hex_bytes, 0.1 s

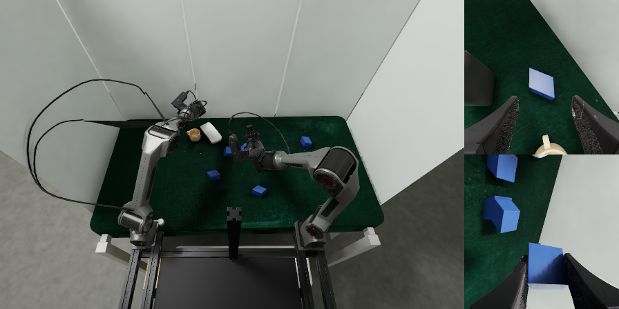R 85 767 586, -4 58 81, -29 -78 55, 37. L -263 855 766, -57 76 32, 48 -1 88, 59. Camera 941, 0 83 56, 100 0 0

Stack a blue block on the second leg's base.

8A17CB8167CE7B3A2FBCC800800800800800800672
